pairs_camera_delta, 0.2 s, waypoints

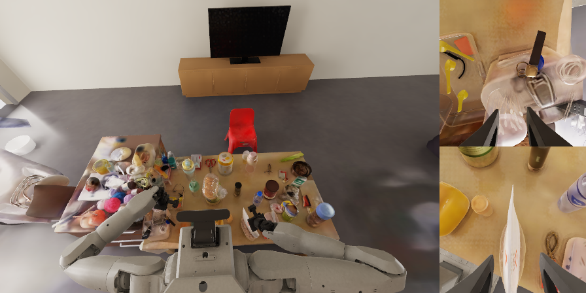R 201 454 1105, -24 14 96, 89 -35 28, 45. L -362 403 1159, -3 70 72, -15 71 -69, 28. Camera 1395, -2 -64 -77

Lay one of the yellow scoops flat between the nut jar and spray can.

R: position x=+7 y=-12 z=-23 rotation rx=+3.9 ry=-2.5 rz=+0.4 grip=+1 | L: position x=-12 y=-41 z=+49 rotation rx=-0.8 ry=+0.0 rz=+10.8 grip=-1
